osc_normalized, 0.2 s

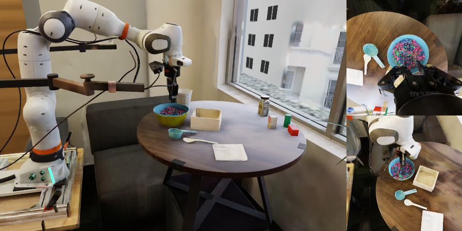R 568 67 119, 0 0 -100, 1 100 0, 35. Camera 272 -1163 548, 22 90 -38, 97 -24 0

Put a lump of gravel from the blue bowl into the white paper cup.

[-0.002, -0.003, -0.016, 0.000, 0.000, 0.000, 0.17]
